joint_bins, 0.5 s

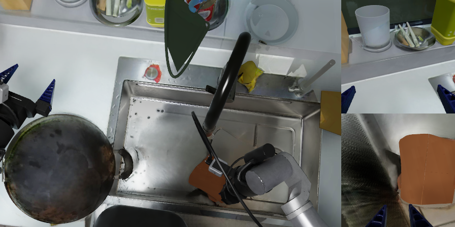R joints -15 -58 28 -113 -72 81 -117, 221 -219 131, -14 37 -92, 86 -41 -30, 29. L joints 10 42 27 -135 59 49 92, 436 314 424, 92 -27 -29, -27 -96 2, 103. Camera 166 -64 1448, 20 2 -98, 12 -99 0

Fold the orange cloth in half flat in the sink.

148 99 97 105 124 119 123 109 128 128 128 128 128 128 128 255
